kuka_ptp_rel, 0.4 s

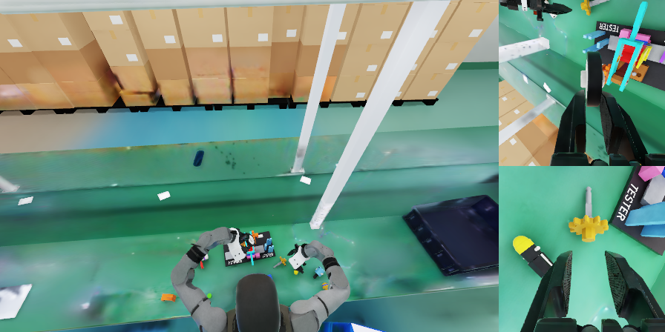R joints -48 -69 57 29 2 -45 52, 265 -193 66, 8 50 -86, 79 50 36, 30. L joints -91 59 -57 3 -4 -31 -68, 301 22 259, 22 -56 -80, -13 79 -60, 12. Camera -47 25 1129, 66 -4 -75, -7 -100 -1

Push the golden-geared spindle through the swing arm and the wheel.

R: PTP_REL {A1 0.19, A2 4.63, A3 0.67, A4 3.36, A5 -3.05, A6 0.78, A7 -2.65}
R: GRIP(30.3)
L: GRIP(0.0)
